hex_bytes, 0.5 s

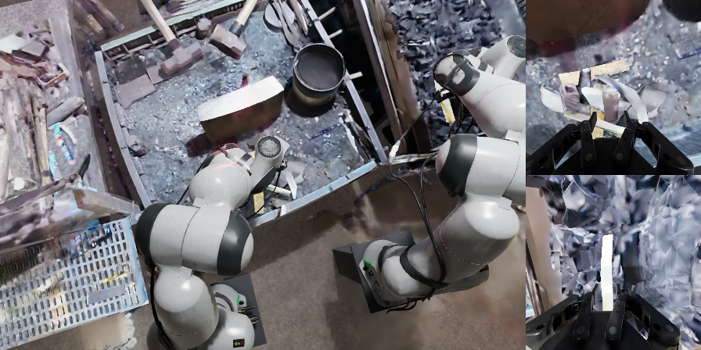R 657 1063 482, 3 100 6, 97 -5 25, 40. L 16 1211 240, 0 100 0, 99 0 16, 60. Camera 1304, 0 98 18, 100 0 0

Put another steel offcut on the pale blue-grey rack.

7FA7FD7E08008008008E780B8128BC800800800556
